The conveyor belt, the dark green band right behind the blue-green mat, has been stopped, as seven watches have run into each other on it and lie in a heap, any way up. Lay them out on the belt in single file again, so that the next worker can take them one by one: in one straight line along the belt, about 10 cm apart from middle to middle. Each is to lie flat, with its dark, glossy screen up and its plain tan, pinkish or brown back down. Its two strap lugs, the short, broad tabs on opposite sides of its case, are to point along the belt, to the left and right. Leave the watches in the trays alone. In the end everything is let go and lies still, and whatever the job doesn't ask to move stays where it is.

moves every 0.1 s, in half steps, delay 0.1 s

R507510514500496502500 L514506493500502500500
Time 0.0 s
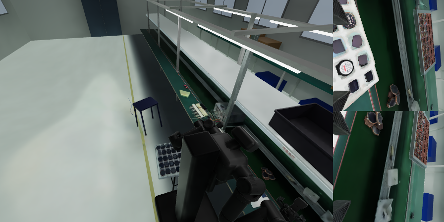C540 R704788342570556543551502414108e585777314 L639791489581559497497498400108e517753451

R516520529498492501500 L530512489501506502500
R534542562495482505489 L566526473501514504492e531530600
R547558588492472506489 L593534463501518504492e559546628
R555566604490468506482e600498463 L608540452503524505487
R556568606490468506487 L617540450503524505491
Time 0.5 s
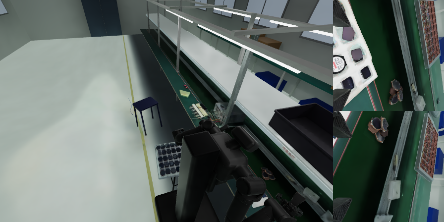C540 R712798356562561550563501422099e596778310 L653797484578562490488499401102e525760468

R556570608490468508483 L620540449503524505488
R558568607490468506489 L621538449501524502492
R556562600491470504485 L621540451501524504489
R551560593490472506490 L621542453503524505492
R539540567493480504491 L620540455505524505489
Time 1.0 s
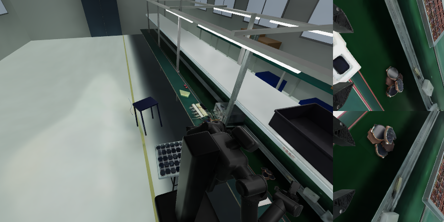C540 R725816381543569559581500441077e621777309 L681809471571566475467499405086e557771489

R529520542496486501495 L619540453505524505492
R514508518498494500500 L611536457503520505490
R505504503 L603534459503518505493
L573522471501514502494
L547512483502510500500
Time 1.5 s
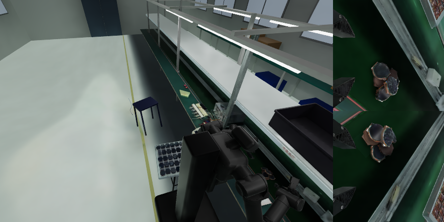C540 R729820389537571561586500448071e632775313 L707819461562570465451499413073e587772494

L522506495
L507500496
hold
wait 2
R500482500
R500466500
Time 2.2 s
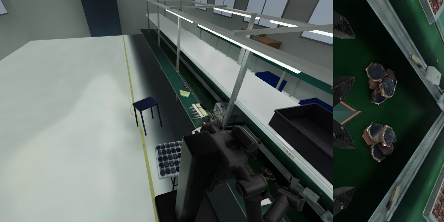C540 R729820389537571560585500448071e632775313 L712820459561571463448500414071e593771493

R500458535507500504500
R499460570513500507500
R496480610520500509507
R494502626524502512507
R489514623523502514506
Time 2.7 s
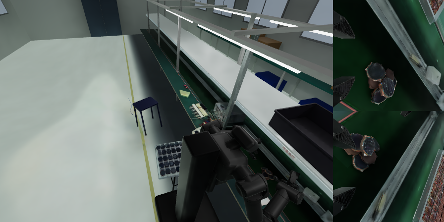C540 R729814404534566567585509448073e636776322 L712820459561571463448500414071e593771493

R493510612520502511500
R496506577515500508500
R496502550509500504500e512496517
R499500520e511496498
hold
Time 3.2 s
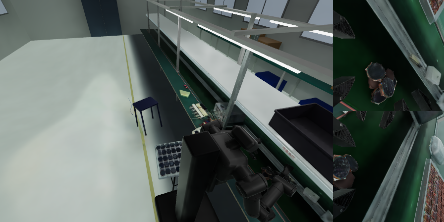C540 R728816425531559575583522449077e637779335 L712820459561571463448500414071e593771493

hold
hold
R500510502495498505500
R497520505489494510500
R495536513479490518500
R494550515472488522500
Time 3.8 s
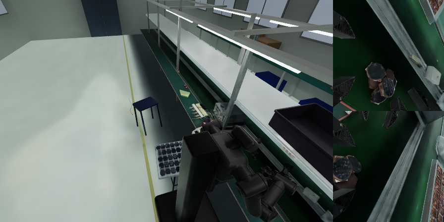C540 R727820425525565571583524449077e641777336 L712820459561571463448500414071e593771493

R497540520480490514500e560462523
R497530520490494506500e534476512
R499528506
R497522505
R496514507
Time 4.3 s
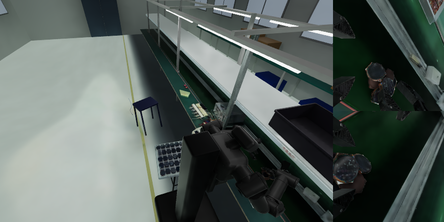C540 R726829428515575564584525451077e651770341 L712820459561571463448500414071e593771493

R495510505
R495506503500500502460e506496493
R495504503500500502460e506496493
R503502497500500500460
R502500499500500500460
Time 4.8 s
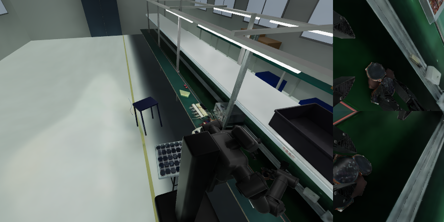C540 R725830429515575564583526451056e652770341 L712820459561571463448500414071e593771493

R500500500500500500460
R498500501502500500460
R500492502502502499490
R502486500505502497490
R503468497508504492490
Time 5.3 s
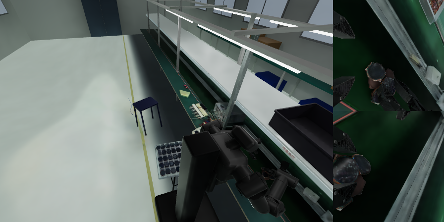C540 R726829429516575565583525451056e651771339 L712820459561571463448500414071e593771493

R505454489511508488490
R491454454503506486490
R476462420494506484490e464512421
R478476429493504488490e474506430
R483486453493502494490
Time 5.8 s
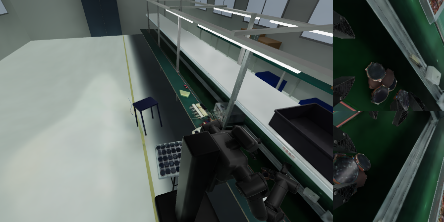C540 R724819420527571565583517447056e645774330 L712820459561571463448500414071e593771493

R491494479
R498498493
hold
hold
R504504483500504498490 L506500493494504501500
R510506467501508496490 L512498484487510501500
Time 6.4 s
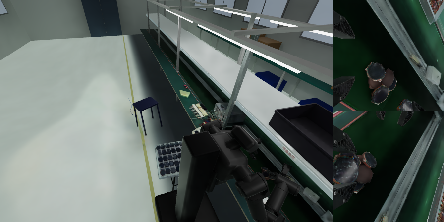C540 R723817415529572563583514446056e642774325 L712820459560570462448499415071e594771493

R521512431502518492490 L528500470475520500504
R530514402500528490490 L537504458466528498500
R534522379500532490490 L541524460463528499500
R534520377503532488490 L540540462465528500500
R536524369501534488490 L529536474475518500500
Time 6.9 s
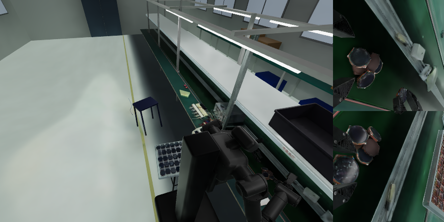C540 R730819395548567557572508431056e631777318 L719822448549555433430479432074e603769491

R534524370500534490490 L519526488485510501500
R535522373500536490490 L511512497494504501500
R535522375503536488490 L506506501
R532524376503534488490
R533526372500534490490
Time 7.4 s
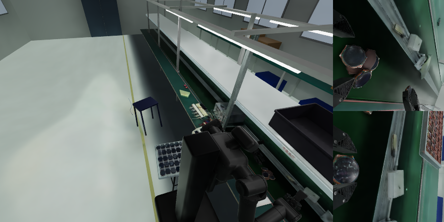C540 R741823363570559540548502412056e617779313 L722826445544548424425473439074e613768486

R534524377502534490490
R534526379503532488490
R526544401502522492490
R519560424500514498490
R510556457500506500490
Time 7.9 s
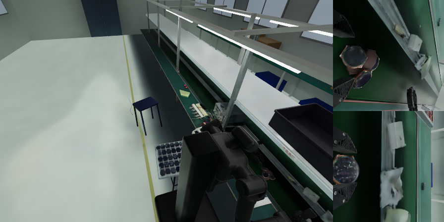C540 R749831334583552521525500403056e612780314 L722827446544548424425473439074e613768486

R509542480
R505526497
R501516502
R502504507502500500516e504496491
R501502506502500500516e502496490
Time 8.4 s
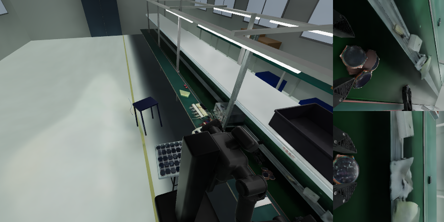C540 R750839329583552519523500403056e614780315 L722827446544548424425473439074e613768486

R501498502498498500514
R500500502500500500506
hold
hold
hold
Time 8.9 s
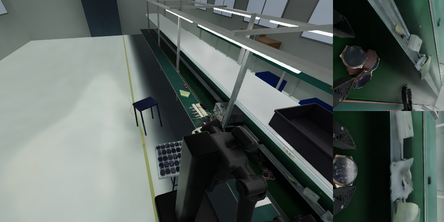C540 R751839330583552520523500403070e614780313 L722827446544548424425473439074e613768486

hold
R496488499
R492474498
R477444509498494500500
R465424518498490501500
R457438566495472505500
R453464610489456510500
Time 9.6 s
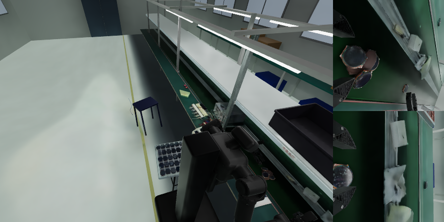C540 R745828334581554525529500404070e611778309 L722827446544548424425473439074e613768486

R449480634489450512500
R453478635491450510500
R455476635491448510500
R455474635491448510500
R459474626491452510500
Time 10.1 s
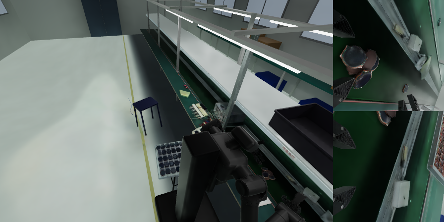C540 R732823367557565551567499426070e618773302 L722827446544548424425473439074e613768486

R461474618492456508500
R475478586493468504500
R487486554495480503500
R496494524498490501500e516500510
R503496505
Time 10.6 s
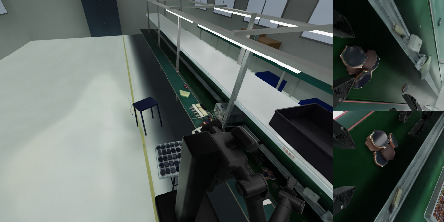C540 R724819388537571560585500448070e632770303 L722827446544548424425473439074e613768486

R501498502
hold
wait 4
L505510489
L510520478
L514534460
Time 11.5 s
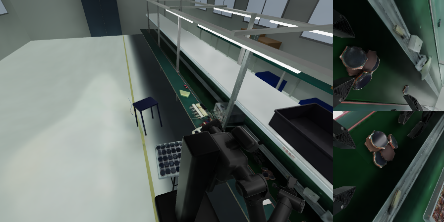C540 R724819389536571561586500449070e633770304 L723828445544549425426473439074e614768484

L519542455498500500500
L515536463
L511524474
L507514487
L503508488
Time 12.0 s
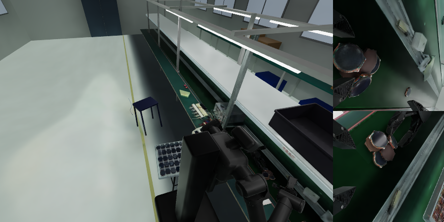C540 R724819389536571561586500449070e633770304 L727836437544548424426473439074e621768476

L499506496500500500460
L497506497500500500460
L497506497500500502460
L497506497500500502460
L497506497500500502460
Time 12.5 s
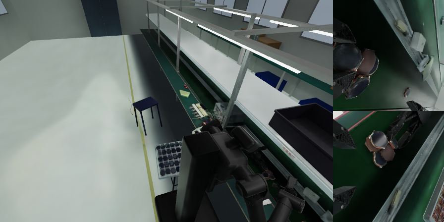C540 R724819389536571561586500449070e633770304 L727836436545547424425473439054e621768475

L495506497500500502460
L494500499
L494492501
L491472510
L493452519500498498490e468498546
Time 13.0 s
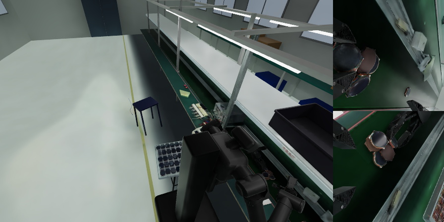C540 R724819389536571561586500449070e633770304 L726835436544548424426472439054e619768477

L477438542505494497490e440502568
L456438555511494498490
L460452544507494498490
L475468527503496497490
L485486509
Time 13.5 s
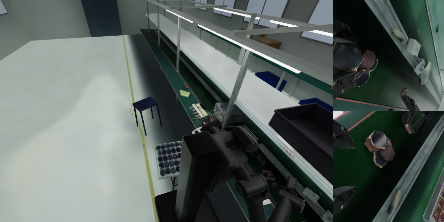C540 R724819389536571561586500449070e633770304 L720822447549551429429476434054e607768490

L495494503
L500496498
L500496498
L500496498
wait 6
R499500506500494498500 L497504512507500504490
R497500514499488498500 L495508521513502505490
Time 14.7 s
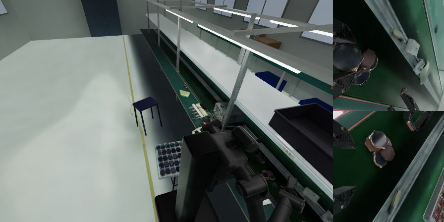C540 R724819389536571561586500449070e634769304 L719821448549552430430476433054e605768492

R493500529495472495500 L493514546529504507490
R491498543496458491500 L486520565541504510490
R492498550495452488507 L485524579549504512490
R492502551493450488507 L484528583552506515490
R491502553493448488507 L487542569538506511490
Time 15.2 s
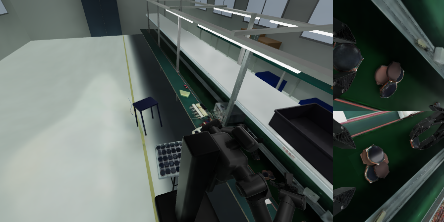C540 R722818400520570568598493479073e642765304 L715828463541576449430491430054e607763497

R493504552492448490500 L491554555523504506490
R493504556494448490500 L489558538511500505490
R494504560495448488500 L493546521
R493506552494454490500 L499528506
R494504548496458491500 L498520501
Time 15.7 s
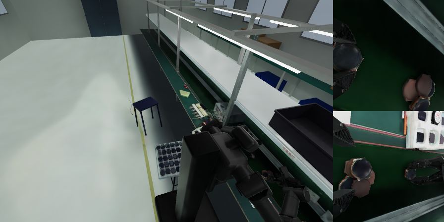C540 R718819413493574567595484527078e655760313 L713838473537584460428499430054e609760498

R498502533498470493500 L500508502500500500517
R501502521499482496500 L500504502502500500517
R500502508499492498500 L498504501502500500516
R499502504 L500504502500500500507
L497488503
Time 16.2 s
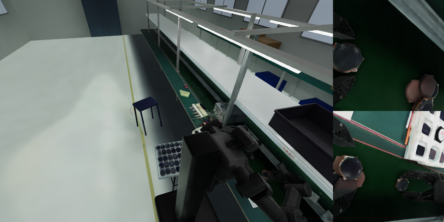C540 R718820420484575564587481544078e661758323 L713840473537584460428499430069e609761498

L494474507
L489436495497494495500
L483410484494488490500
L477418451488476481500e425538496
L471438425482464473500e403572460
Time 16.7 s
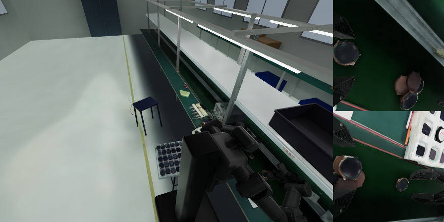C540 R718820420484575564587481545078e661758323 L711826471545581462434500425070e602761501

L467468426482472481500
L476482455488482489500
L492490482495492495500
L494498490
hold
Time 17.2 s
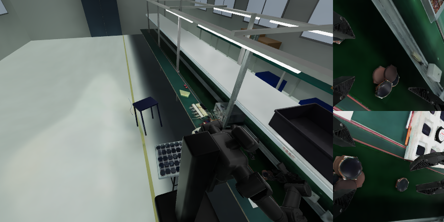C540 R718820420484575564587481545078e661758323 L707819459561571464448500414070e588772494

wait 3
R497514503510502500500
R496528507521502499500
R491556510527504498500
R492568517529504499500
R492558517516502502500
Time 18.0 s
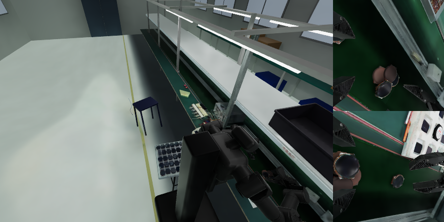C540 R718826422486565575587471541078e659761325 L707819459561571464448500414070e588772494

R499538514
R503516513
R502508509
R503504503500502500460
R501500502502500500460
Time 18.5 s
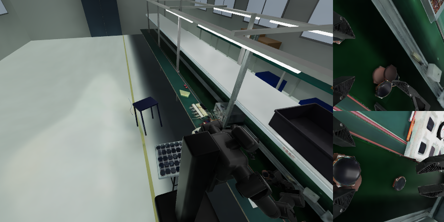C540 R717833425486561578587471539074e659763333 L707819459561571464448500414070e588772494

R502500500500500500460
R502500500500502500460
R502498500500502500460
R501502496500500500460
R501494496
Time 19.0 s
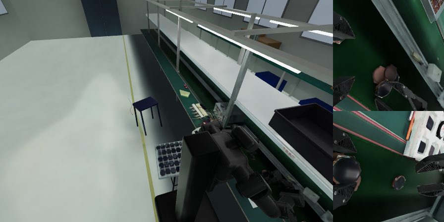C540 R717833425486561578587470539055e659763332 L707819459561571464448500414070e588772494

R500486500
R498468493500502500490
R496456483500504502490
R501452453501514504490
R508454426502524507490
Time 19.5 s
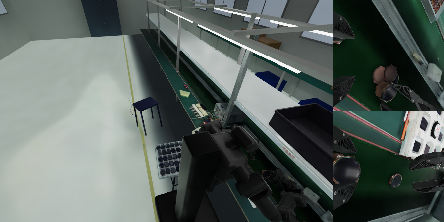C540 R717826423488561578589472536055e657763325 L707819459561571464448500414070e588772494

R505474429501522506490
R501486455499514504490
R496494483
R500498492
hold
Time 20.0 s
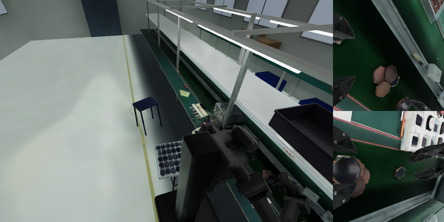C540 R718821412496560580594475524055e651762311 L707819459561571464448500414070e588772493

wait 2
R504500491500508500490 L504504484502492499500
R509502482501516502490 L506506466505486495500
R515506463500530508490 L509512420509472490505
R521510448498544510490 L512518392514458487505
R522510437497552512490 L508522356512456484507
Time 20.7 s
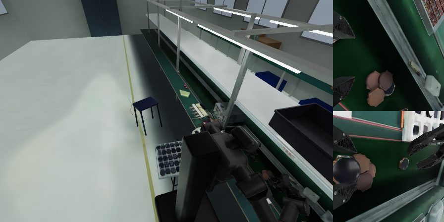C540 R722821406508560579597478507055e647763306 L710820452570569481465510407072e588778481

R520510435499552512490 L509522354512454484505
R521510433499554512490 L506526359511456488500
R522512433499554512490 L505526369511460488500e538496427
R522510435499554512490 L505520413510474492500
R523508438499554512490 L507512444510482494500
